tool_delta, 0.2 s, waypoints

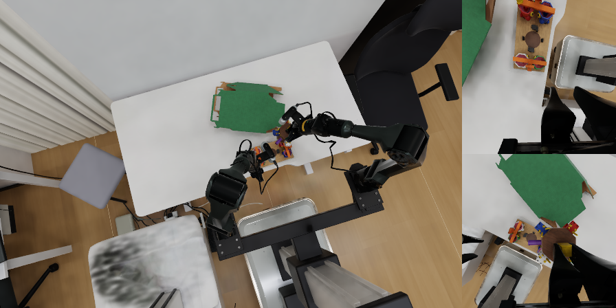R 257 1039 326, -26 94 22, 69 2 72, 19. L 112 1097 166, 24 97 -2, 45 -13 -88, 33. Camera 1255, 0 98 21, 100 0 0

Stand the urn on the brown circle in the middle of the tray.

R500500500500500500481 L473507500516497519501
